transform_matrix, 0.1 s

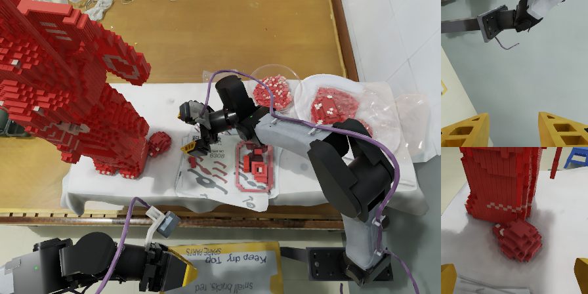R 333 113 84, -12 92 -38, 99 13 0, 87. L 5 72 196, -15 -93 -32, -14 -30 94, 35. Camera 61 15 747, 33 0 -94, 0 -100 0
right matrix: -0.049 0.991 -0.122 0.333 0.377 0.131 0.917 0.113 0.925 -0.001 -0.380 0.084; gripper: 0.087
left matrix: 0.978 -0.142 -0.151 0.005 -0.188 -0.302 -0.935 0.072 0.087 0.943 -0.322 0.196; gripper: 0.035

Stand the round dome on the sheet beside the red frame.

right matrix: -0.042 0.992 -0.118 0.338 0.359 0.125 0.925 0.130 0.932 -0.003 -0.362 0.077
left matrix: 0.978 -0.143 -0.149 0.005 -0.187 -0.303 -0.934 0.072 0.088 0.942 -0.323 0.196; gripper: 0.036
